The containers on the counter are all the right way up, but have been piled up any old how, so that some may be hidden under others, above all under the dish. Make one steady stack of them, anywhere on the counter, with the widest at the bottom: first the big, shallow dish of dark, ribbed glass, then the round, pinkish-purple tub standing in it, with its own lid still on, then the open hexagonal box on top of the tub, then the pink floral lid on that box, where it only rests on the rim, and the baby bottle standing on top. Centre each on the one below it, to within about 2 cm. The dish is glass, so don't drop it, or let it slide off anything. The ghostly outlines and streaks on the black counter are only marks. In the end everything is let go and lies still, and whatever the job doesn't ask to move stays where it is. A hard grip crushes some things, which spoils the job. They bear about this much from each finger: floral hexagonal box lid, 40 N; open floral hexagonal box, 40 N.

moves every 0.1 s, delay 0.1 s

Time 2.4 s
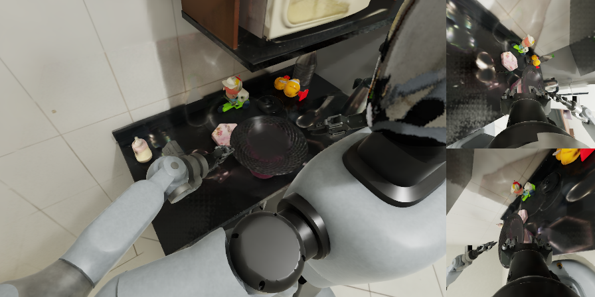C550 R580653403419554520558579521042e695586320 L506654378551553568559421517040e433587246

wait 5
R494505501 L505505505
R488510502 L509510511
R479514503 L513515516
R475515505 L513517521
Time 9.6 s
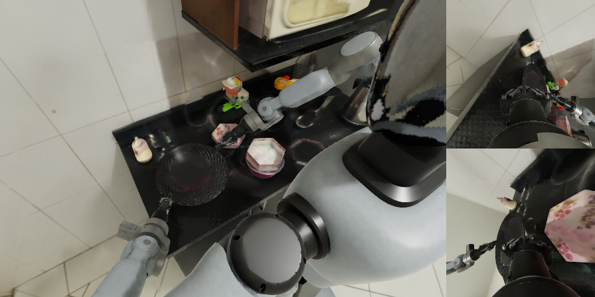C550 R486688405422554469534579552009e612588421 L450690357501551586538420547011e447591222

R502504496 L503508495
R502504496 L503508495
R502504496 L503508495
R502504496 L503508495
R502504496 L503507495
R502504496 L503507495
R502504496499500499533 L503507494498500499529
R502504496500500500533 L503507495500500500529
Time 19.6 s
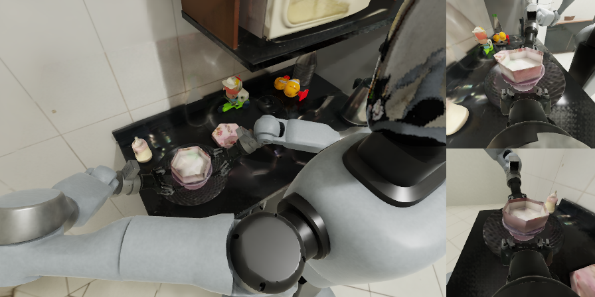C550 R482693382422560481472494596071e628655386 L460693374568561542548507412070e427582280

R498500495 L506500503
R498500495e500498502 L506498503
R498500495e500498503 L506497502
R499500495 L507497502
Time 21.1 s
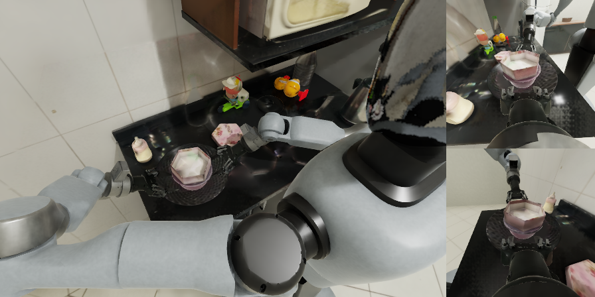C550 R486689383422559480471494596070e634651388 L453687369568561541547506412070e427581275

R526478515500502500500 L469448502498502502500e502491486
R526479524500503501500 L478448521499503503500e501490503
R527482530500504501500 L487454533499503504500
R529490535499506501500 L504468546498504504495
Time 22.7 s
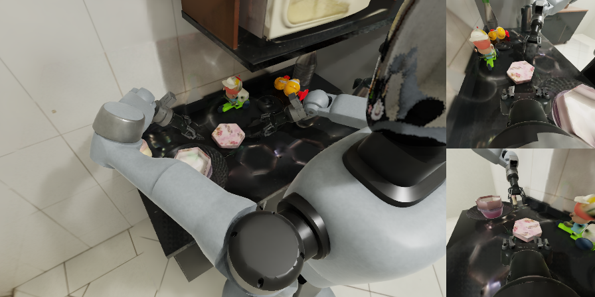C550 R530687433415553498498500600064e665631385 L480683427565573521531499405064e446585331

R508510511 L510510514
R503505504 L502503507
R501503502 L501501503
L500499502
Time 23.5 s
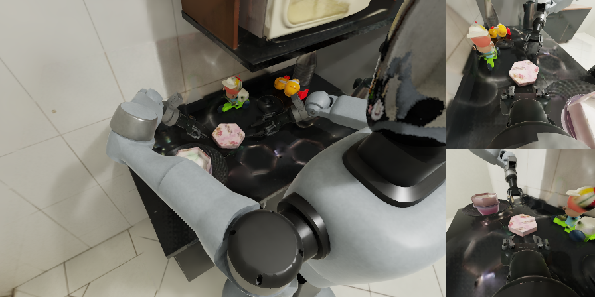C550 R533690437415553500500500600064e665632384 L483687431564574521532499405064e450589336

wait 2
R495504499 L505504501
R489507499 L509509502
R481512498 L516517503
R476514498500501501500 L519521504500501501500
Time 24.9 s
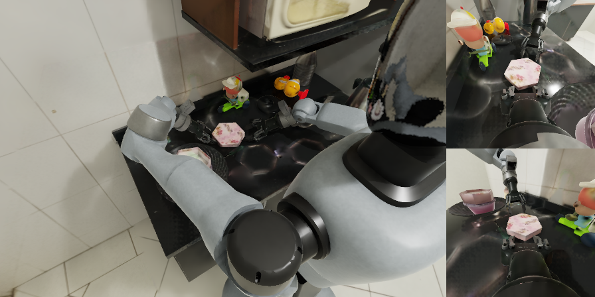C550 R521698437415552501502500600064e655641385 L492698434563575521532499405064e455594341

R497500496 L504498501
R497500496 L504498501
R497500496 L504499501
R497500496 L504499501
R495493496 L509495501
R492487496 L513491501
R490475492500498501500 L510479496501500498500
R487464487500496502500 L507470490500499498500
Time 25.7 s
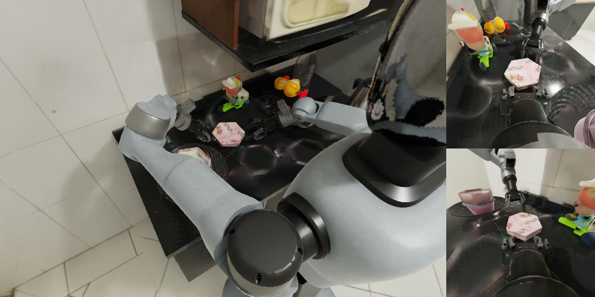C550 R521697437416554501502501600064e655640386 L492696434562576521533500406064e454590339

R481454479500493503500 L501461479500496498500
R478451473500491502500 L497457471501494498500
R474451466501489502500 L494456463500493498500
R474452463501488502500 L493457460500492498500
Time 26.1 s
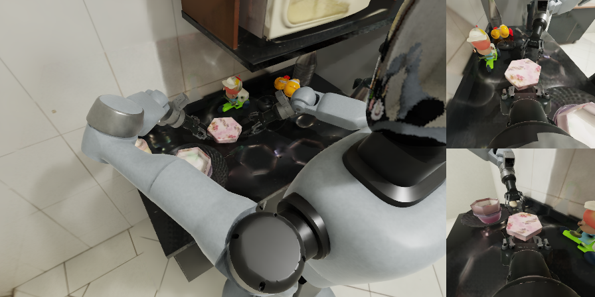C550 R516685432416554496496501600064e655638388 L488683427560575526539500408064e445578330

R472456461500487502500 L491459457500491498500
R471459460500487502500 L490461456500491498500
R469468457500486502500 L488470454501490499500
R468476454500485502500 L486478451501489499500
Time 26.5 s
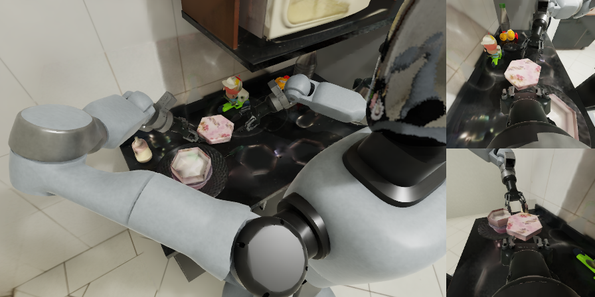C550 R506667418417553482479500598064e648636395 L478666408555575536555500416064e434564301

R466485449499484501500 L485488446500489499500
R465490449499484501500 L483492446501488499500
R465493449499484501500 L484494447501487499500e499525416
R465494449499484501500 L484494448501487499500e506537414
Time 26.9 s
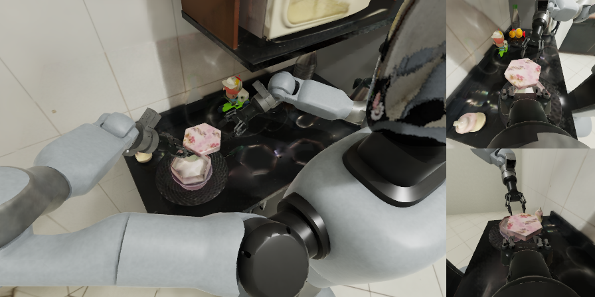C550 R493663401422553466460500592064e635637400 L468662386547575546570500428064e431565270

R471498458499487501500 L488497460501490499500
R478501466499490501500 L493500470501493499500
R487503477499493501500 L499500484502497499500
R494503485499496501500 L504501495
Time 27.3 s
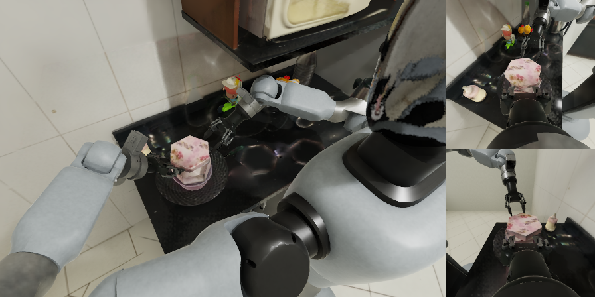C550 R483663389428553455447500585064e623638403 L461663370540576552579500439064e434578244

R497500489e498496504 L506498500
R498498490e498495504 L507497501
R499496491 L508496502
R499496491 L508496502
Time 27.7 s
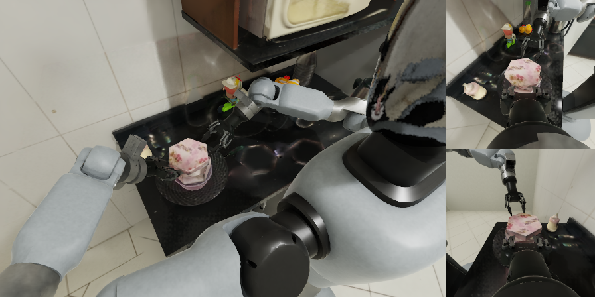C550 R482665388428553454446500584064e621638404 L460664369539575552580500440064e435581242

R499496491 L508496501
R499496491 L508496501
R499496490 L508496501
R499496491 L508496501
R501498489 L509498500
R502501488 L510501499
R502504487 L511505498
R502505487 L511507497
R501503488e502497502 L510505498
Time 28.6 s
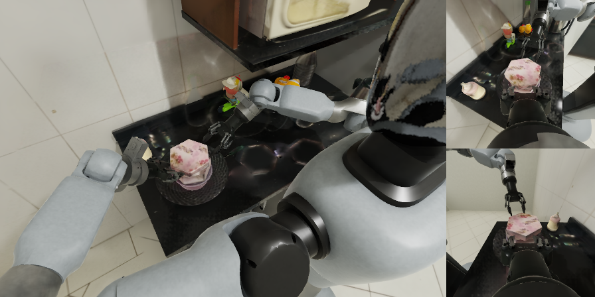C550 R483667387428553454446500584064e622638404 L461666368539575553580500440064e435581241

R500501489e501495503 L509503500
R500498490 L508499501
R499497490 L508497501501501498495
R499496490 L508497501501501498495
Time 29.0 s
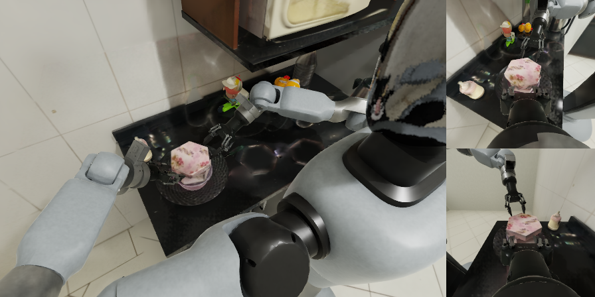C550 R483668387428553454446500584065e623637404 L461668368539575553580500440064e435581242

R499496490 L507497501
R499496490 L507497501501501498506
R499497490 L507497501
R499497490 L508497501
R499497490 L508497501
R500498496500499500500 L503497499500501499500
R502499502500500500500 L498498497500500500500
R504499503 L494492492
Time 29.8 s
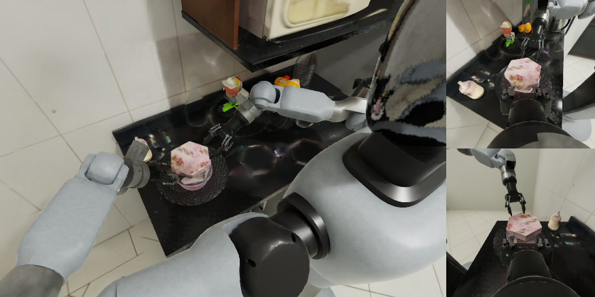C550 R483668387429553454446500584065e623637404 L461668368540575553580500440064e435581242

R506499505 L491487488
R509497507 L485480490501499500514
R510495508 L481477492
R511492510 L469487507502498499500
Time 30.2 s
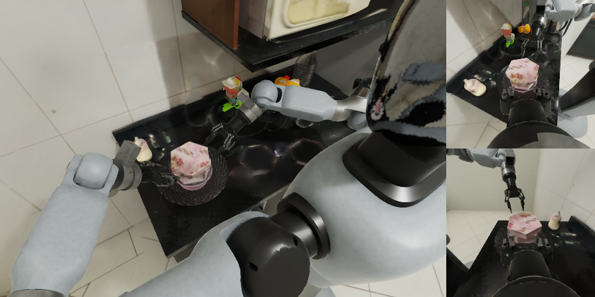C550 R486668388429553454446501584064e625636405 L457662363540575552580499439068e437588236

R512489511e513487505 L460498519503497498494
R514486512e514485506 L451513526503496498500
R516487513 L447521531503495498500
R517487513 L444525531502494498510
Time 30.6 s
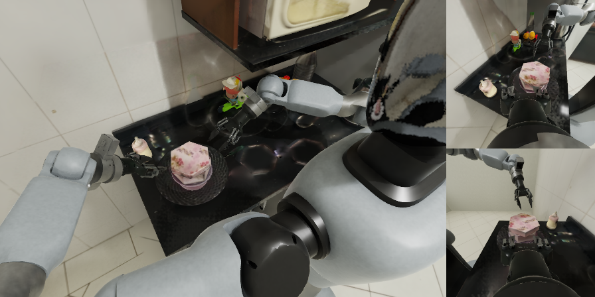C550 R491663391429553454446501584064e630632406 L444661373542570558581500441067e434579245

R518484515 L443524532503494498511
R519484516 L443524532503495499514
R520484517 L443523532503495499508
R519485516 L448520529503495499510
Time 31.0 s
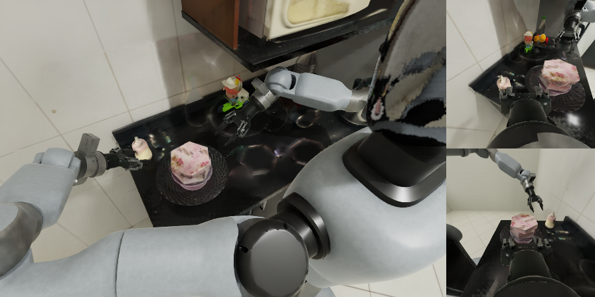C550 R498658395429553453446501584064e636628406 L424669387542564564584499446080e429573269

R517485515 L452518525502496500506
R512489510 L465512517501497501505
R507493508 L475507510501497501500e500515514
R503496504 L487503502e499510503
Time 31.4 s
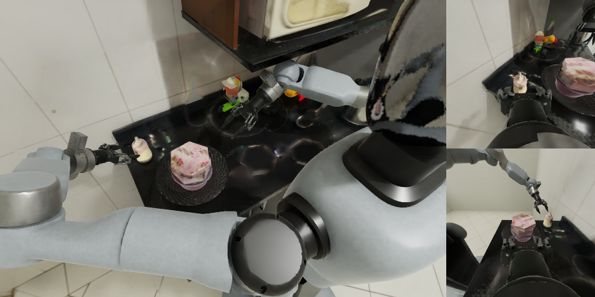C550 R504654399429553454446501584064e640625406 L410675397540562568586499450088e428579285

R502497503 L494502499
R501498503 L497501498
R501499503 L498502498
R501499502 L498502498
R501499502 L498501498
R500499502 L499501498
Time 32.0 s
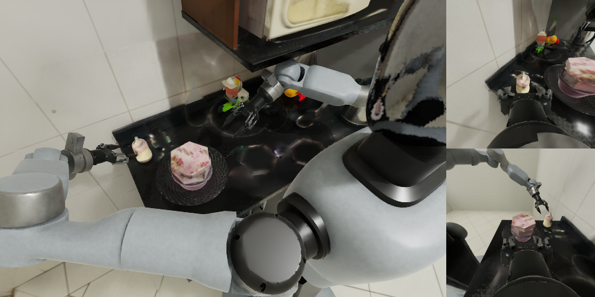C550 R504653400429553454446500584064e641625406 L408675398539561569587500451088e428581286

hold
hold
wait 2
L503505506
L506510512
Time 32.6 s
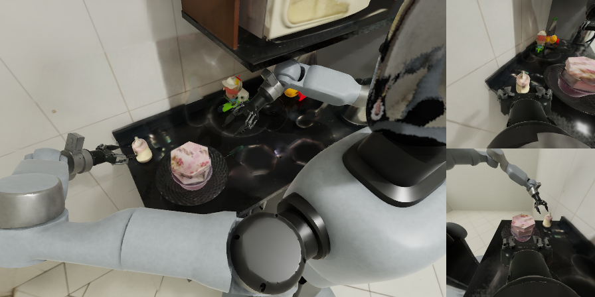C550 R504653400429553454446500584064e641624406 L408676398539562568587500451088e428581286

L511518519
L511521524
L511521522
L509517519
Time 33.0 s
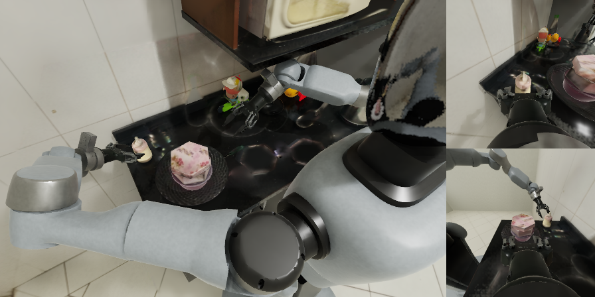C550 R504653400429553454446500584064e641624406 L413683405539562568587499450088e429584293

L504511512
L503506508
L499502504501500500460e502499508
L500500502501500500460e502498507
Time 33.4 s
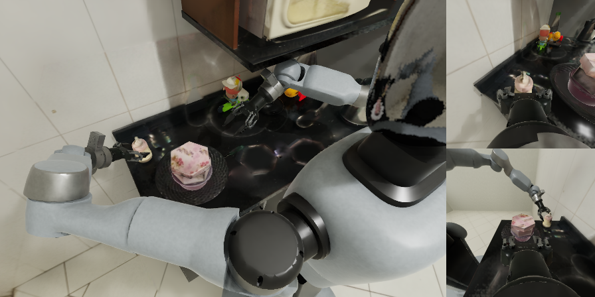C550 R504653400429553454446500584064e641624406 L415687410539561568587499451084e430587298

L498500500500500501469
L499498501500500500487
L500499501500500500488
L500499501500500500488
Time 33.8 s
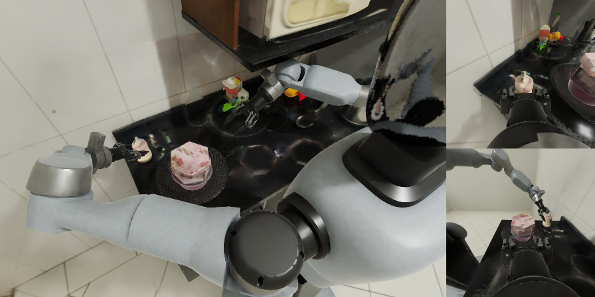C550 R504653400429553454446500584064e641624406 L415687410539562568587500450061e430587299

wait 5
L499496500
L499492500
L506480497500501500490
L513473493500503500490
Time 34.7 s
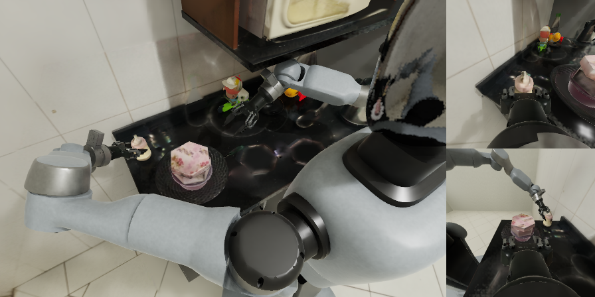C550 R504653400429553454446500584064e641624406 L414685411539562569587500451061e430586299

L525462490501505500490
L536459484500506500490
L544455481500507499490
L549455480500508499490
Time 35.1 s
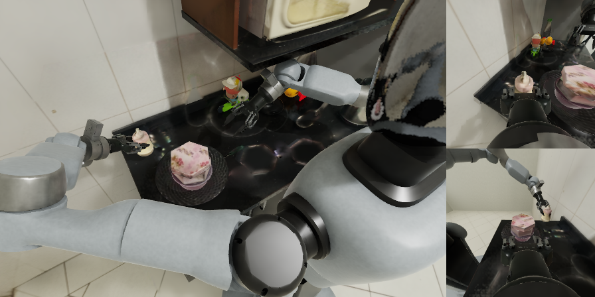C550 R504653400429553454446500584064e641624406 L424668405542562566584501445061e429573287

L549455480500508499490
L549455479501508499490
L552464477501509499490
L556473475500510499490
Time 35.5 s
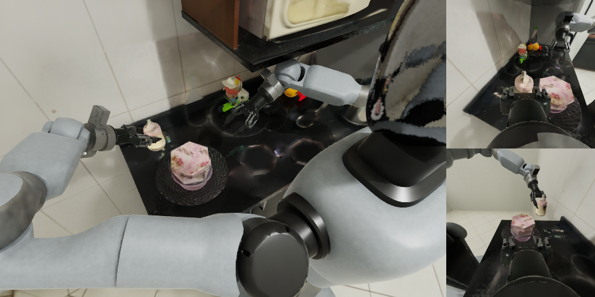C550 R504653400429553454446500584064e641624406 L439652398548562562579501438061e430565273

L560485472500511499490
L562492471500511499490e502512471
L553501475499509499490e501514478
L543501482501507499490
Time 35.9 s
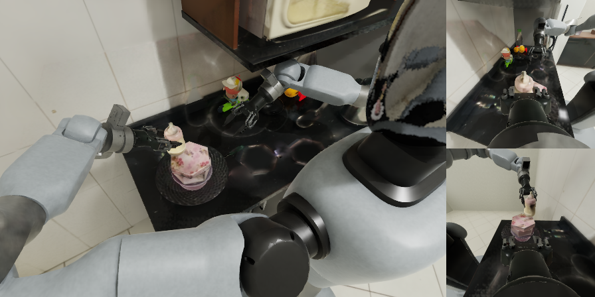C550 R504653400429553454446500584064e641624406 L461645386556562554570500428061e431566261

L524504489501504500490
L512505494
L504503499
L503502499
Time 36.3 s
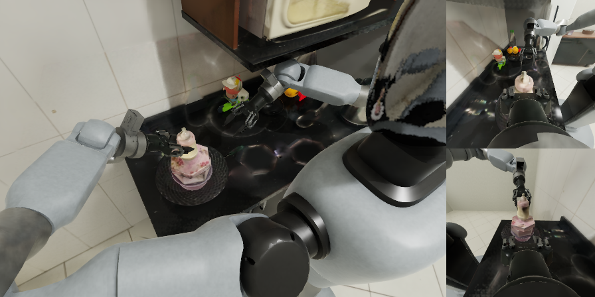C550 R504653400429553454446500584064e641624406 L472646381560561551565500424061e431569257

L502502499
L501501499
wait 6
L501504500
L501507501
L501509501
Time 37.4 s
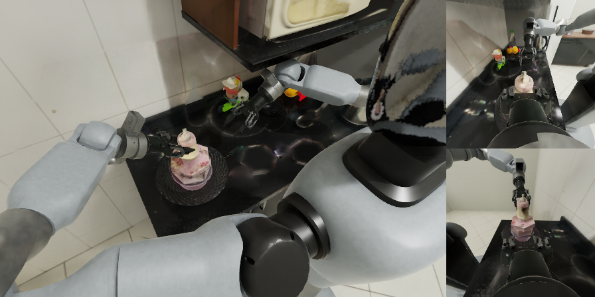C550 R504653400429553454446500584064e641624406 L472647381560561551565500424061e431569257

L500510501
L499509501
L498506501
L497502501
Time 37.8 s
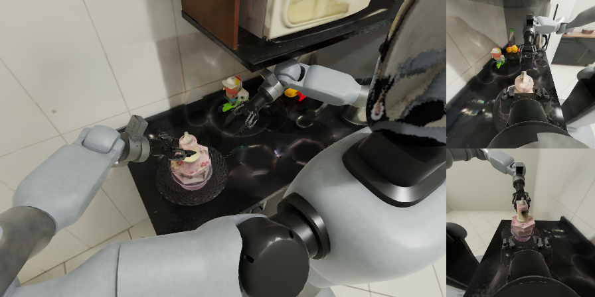C550 R504653400429553454446500584064e641624406 L473650381561561551564500423061e431569258

L497501501
L498501500
L498501500
L498501500
L498501500
L498501500
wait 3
L499501500500500500530
L499500500500500500530
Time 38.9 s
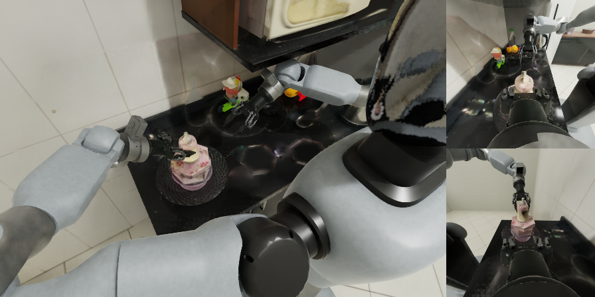C550 R504653400429553454446500584064e641624406 L472651382560561551565500424063e431569259

L499497499500500499523
L499495497500501499507
L493489494
L488485491
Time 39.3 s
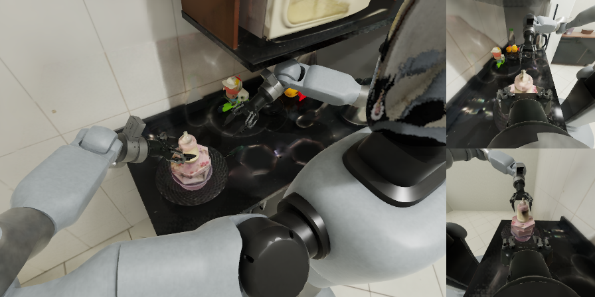C550 R504653400429553454446500584064e641624406 L471650380561561550564499423089e431570257

L482480486
L479478482501499500500
L474479476501494500500
L473482470501490500500
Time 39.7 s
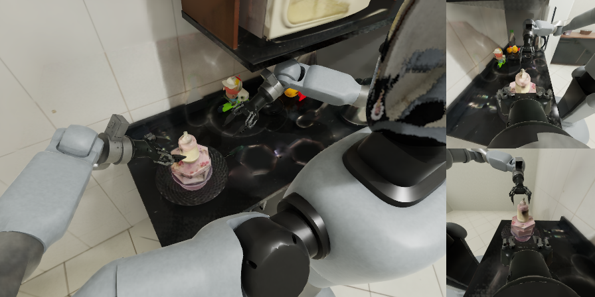C550 R504653400429553454446500584064e641624406 L465644374561562550564499423089e433573250

L479488467501487499500
L482492467502485499500
L490493478503489499500
L495492488503493499500e518521483
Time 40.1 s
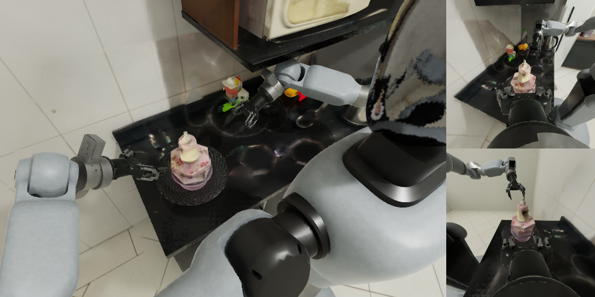C550 R504653400429553454446500584064e641624406 L453642360549563561578499438089e443602228

L499495494e507501491
L502499497
L503498500
L502498500
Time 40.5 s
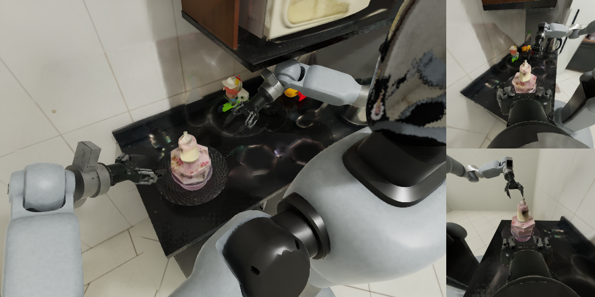C550 R504653400429553454446500584064e641624406 L451640357545561565582499443089e448608224

L502498500
L502498500
L502499500
hold
hold
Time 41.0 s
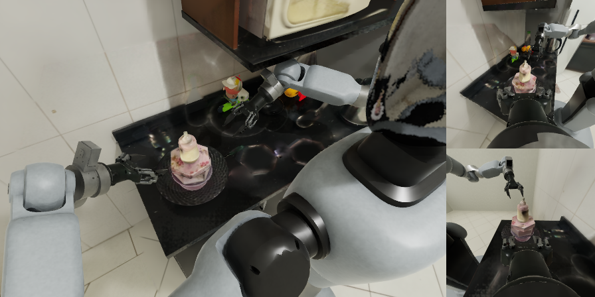C550 R504653400429553454446500584064e641624406 L451640357546561565582500443089e448608224

hold
hold
hold
hold
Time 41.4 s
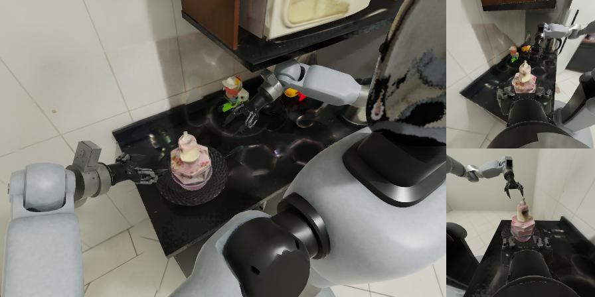C550 R504653400429553454446500584064e641624406 L451640357546561565582500443089e448608224

hold
hold
hold
hold
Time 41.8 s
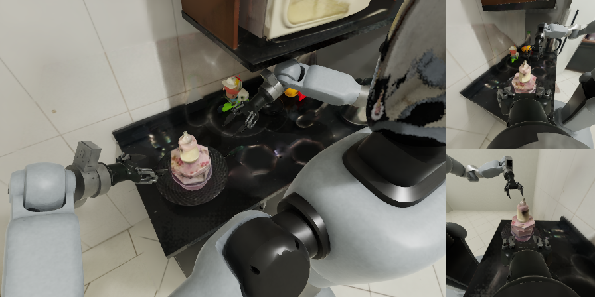C550 R504653400429553454446500584064e641624406 L451640357546561565582500443089e448608224

hold
hold
